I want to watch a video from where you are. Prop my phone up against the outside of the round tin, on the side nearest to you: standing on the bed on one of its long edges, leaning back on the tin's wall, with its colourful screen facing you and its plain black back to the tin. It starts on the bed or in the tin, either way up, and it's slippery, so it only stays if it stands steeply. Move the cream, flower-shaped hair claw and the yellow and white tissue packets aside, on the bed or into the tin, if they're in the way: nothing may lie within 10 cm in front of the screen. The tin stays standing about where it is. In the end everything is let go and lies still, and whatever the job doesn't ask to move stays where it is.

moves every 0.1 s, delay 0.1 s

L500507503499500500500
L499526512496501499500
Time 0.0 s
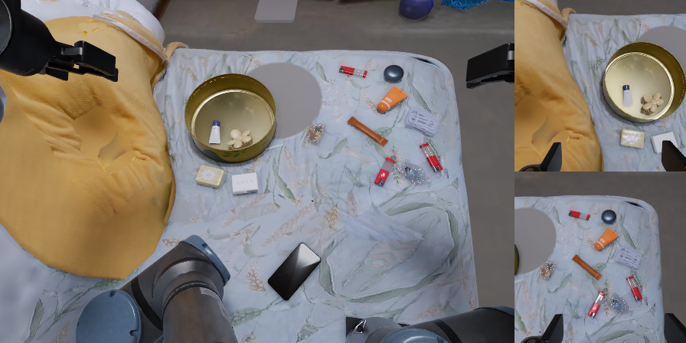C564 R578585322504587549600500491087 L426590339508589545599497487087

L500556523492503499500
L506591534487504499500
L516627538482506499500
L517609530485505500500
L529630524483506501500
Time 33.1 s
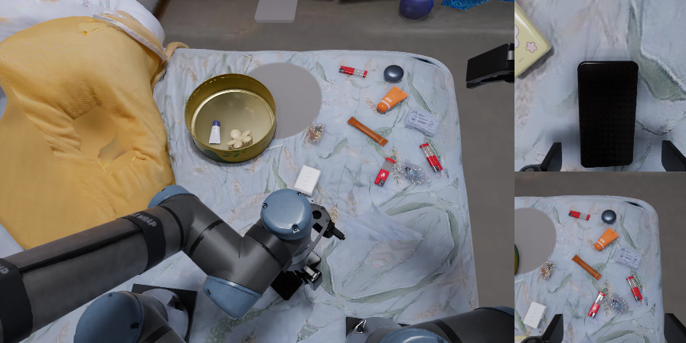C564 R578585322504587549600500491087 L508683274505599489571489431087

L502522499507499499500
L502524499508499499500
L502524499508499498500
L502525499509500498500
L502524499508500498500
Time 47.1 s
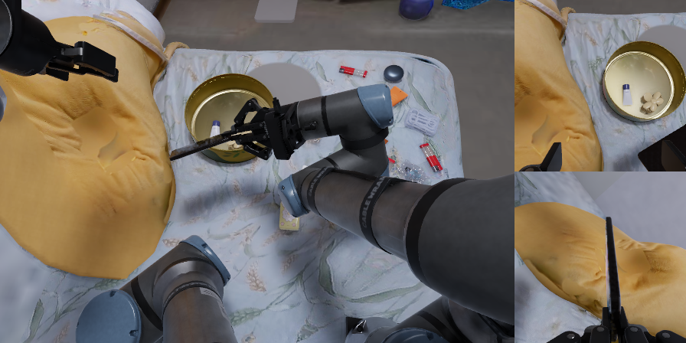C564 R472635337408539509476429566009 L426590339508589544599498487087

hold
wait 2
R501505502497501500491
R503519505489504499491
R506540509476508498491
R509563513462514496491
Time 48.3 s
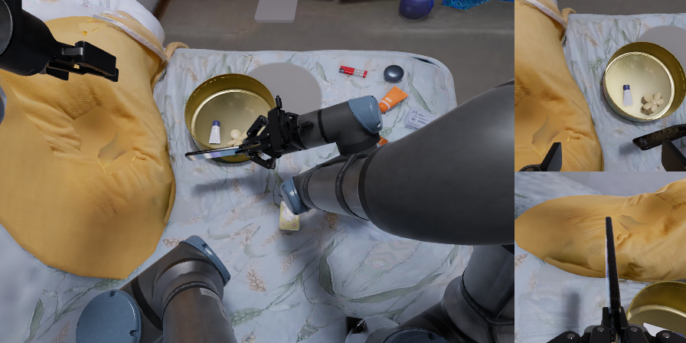C564 R477664341413548503492481598009 L426590339508589545599498487087

R517570500458518495491
R512547499472512497491
R507528499483507498491
R503515499491504499491
R501507500495502499491
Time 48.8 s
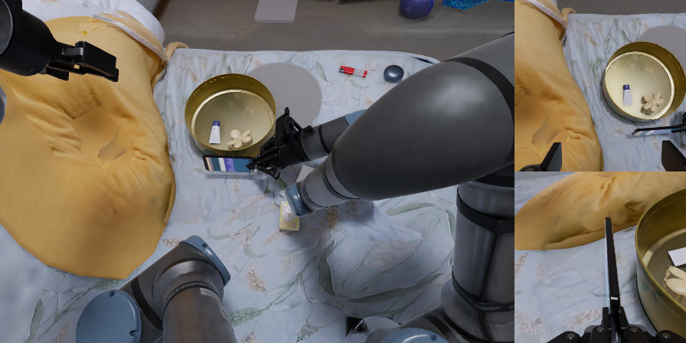C564 R481680341415552498507515599009 L426590339508589545599498487087

R500504500
R500502500
hold
hold
hold
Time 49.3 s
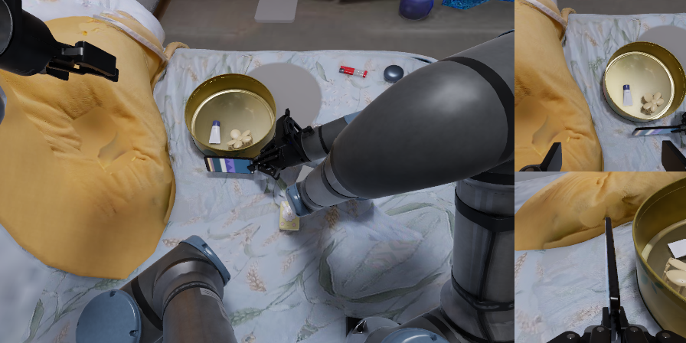C564 R481682341415553498508518598009 L426590339508589545599498487087

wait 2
R500503505
R500507509499500499491
R501511514497501499491
R501510512497501499491
R501510510
R501509507
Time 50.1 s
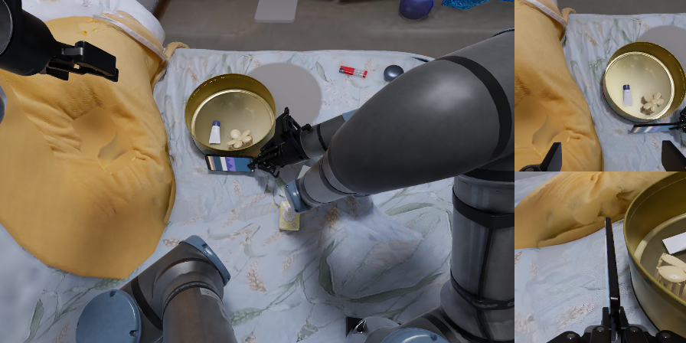C564 R481684344416554497509519598009 L426590339508589545599498487087

R501508505
R501507503
R501505502500500500514
R501504501500500500509
R500502501500500500509
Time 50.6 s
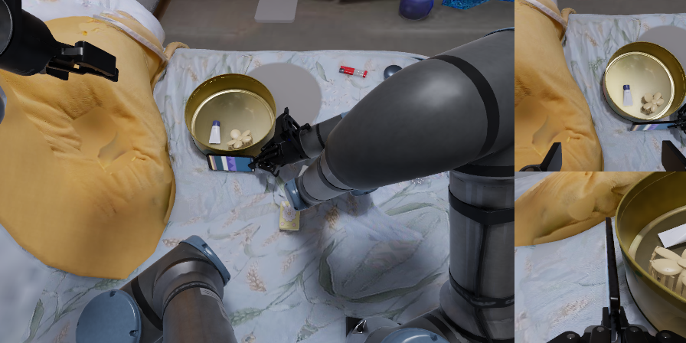C564 R481687345416554497509521597009 L426590339508589545599498487087

R500501500500500500509
R505497501500500500508
R511494500
R516490501
R519487500
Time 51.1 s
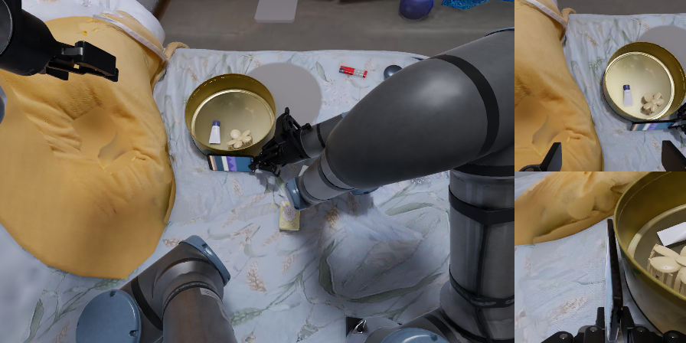C564 R483686346416554497509521597018 L426590339508589545599498487087

R520486500
R521486500
R516489500
R511487500
R507484500
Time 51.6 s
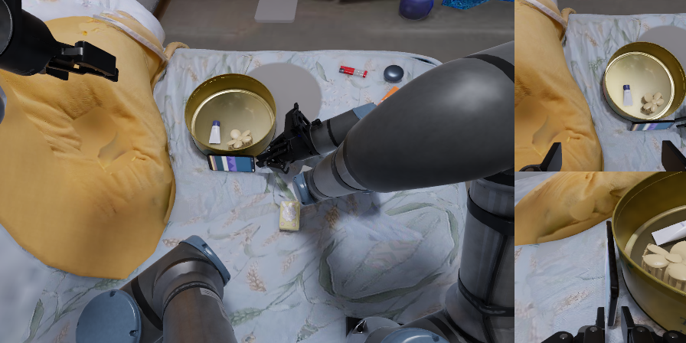C564 R488683346416554497509521597018 L426590339508589545599498487087

R504480499
R502477499500500500532
R501475499500500500532
R501475499500500500532
R501480499500500500532
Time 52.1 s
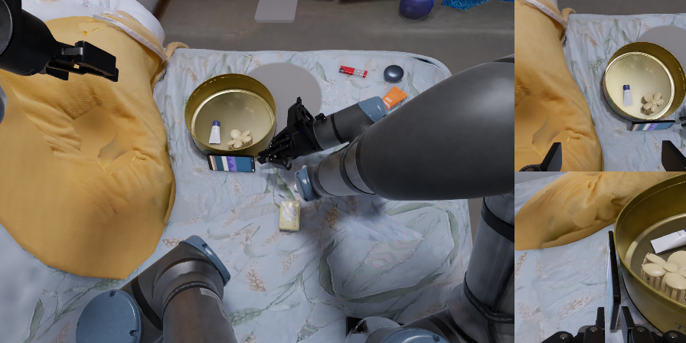C564 R489676346416554497509521597027 L426590339508589545599498487087

R501486499501500500523
R501492500501500500507
R501496500
R501498500
hold
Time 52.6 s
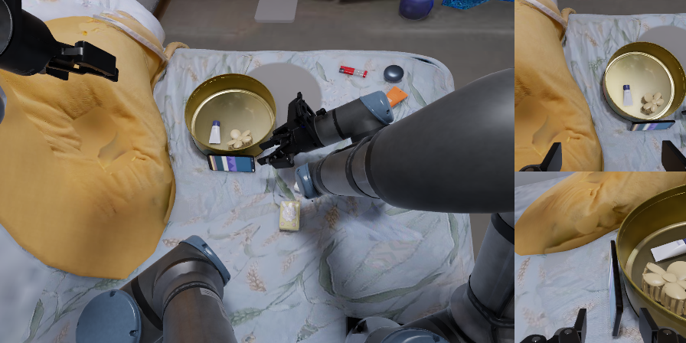C564 R489673346416554497509520598050 L426590339508589545599498487087

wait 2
R503497500
R511490502
R523478503
R535466503
R546454501
R552446497
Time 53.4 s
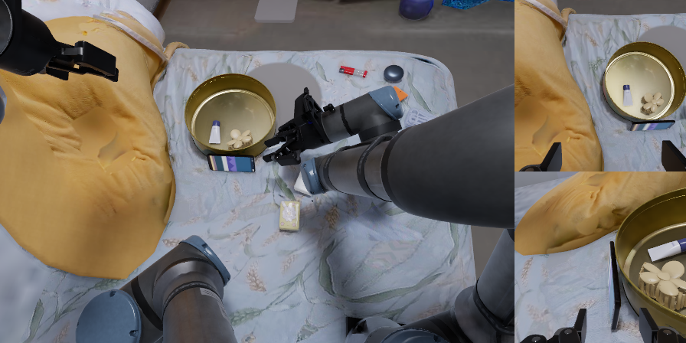C564 R494669346416554497509520598050 L426590339508589545599498487087

R554444493
R549448490
R539458490
R526471493
R515483495
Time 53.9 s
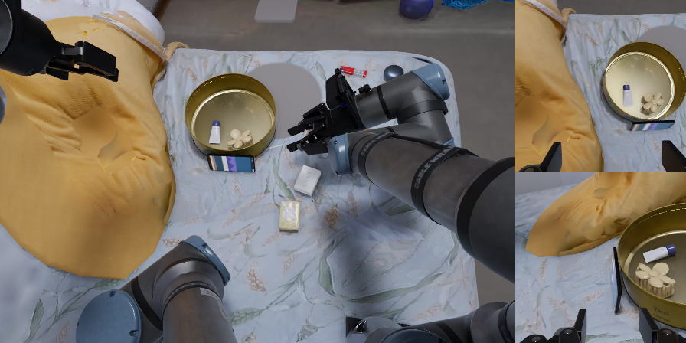C564 R510653344416554497509520598050 L426590339508589545599498487087

R507491498
R503495499
R501497500
hold
hold
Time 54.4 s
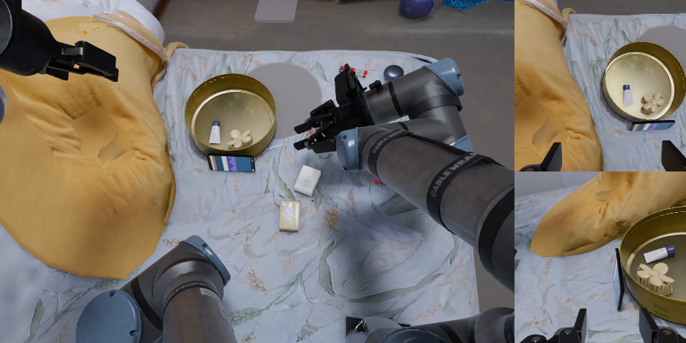C564 R511651343416554497509520598050 L426590339508589545599498487087

hold
hold
hold
hold
hold
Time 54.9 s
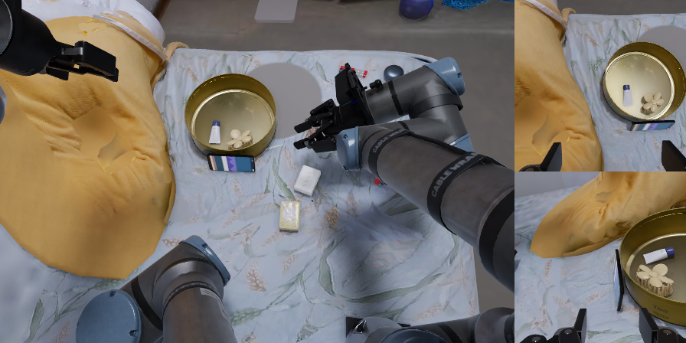C564 R511650344416554497509520598050 L426590339508589545599498487087

hold
hold
hold
hold
hold
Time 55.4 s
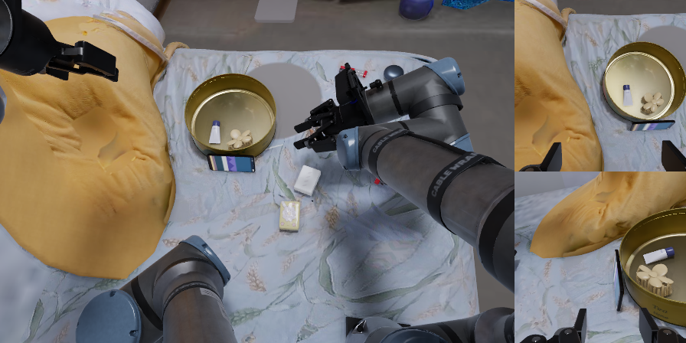C564 R511650344416554497509520598050 L426590339508589545599498487087

hold
hold
hold
hold
hold
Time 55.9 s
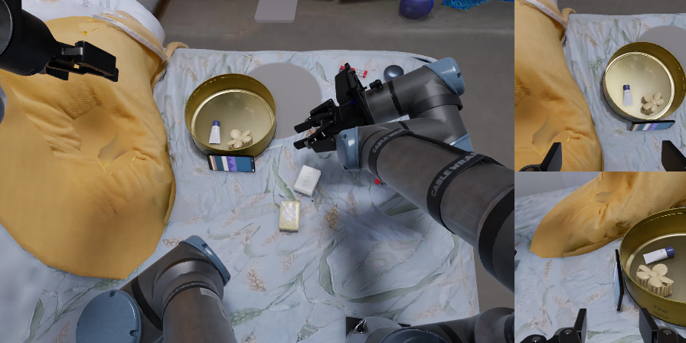C564 R511650344416554497509520598050 L426590339508589545599498487087

done
